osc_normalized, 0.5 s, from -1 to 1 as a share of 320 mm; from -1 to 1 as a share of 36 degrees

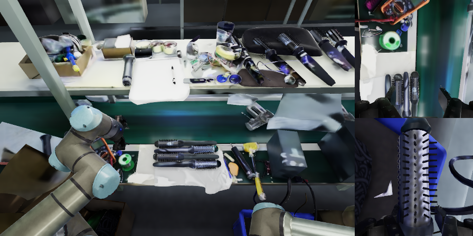R 113 -671 -214, 53 19 -83, 77 31 56, 56. L 421 229 347, 46 -9 -88, 89 4 46, 68. Camera -48 -27 997, 67 4 -74, 4 -100 -2

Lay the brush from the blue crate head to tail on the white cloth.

[0.052, -0.027, 0.365, -0.166, 0.320, 0.122, 0.65, 0.000, 0.000, 0.000, 0.000, 0.000, 0.000, -0.55]
